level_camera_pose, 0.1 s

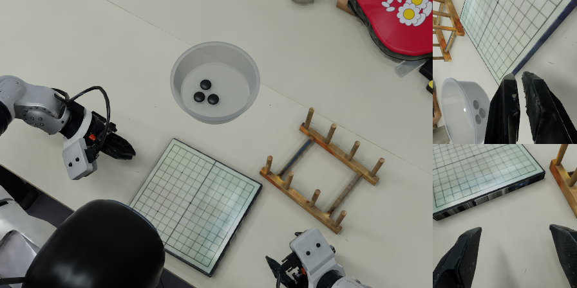R 113 1011 240, -53 57 63, 78 5 62, 61. L -154 1006 407, 71 67 -22, -70 69 -16, 7. Camera 1076, 0 92 39, 100 0 0
R528753310447557563578505562061 L462751352571567478430569484007

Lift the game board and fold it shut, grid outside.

R521756313439561551566503575060 L460754351568569474429571502006
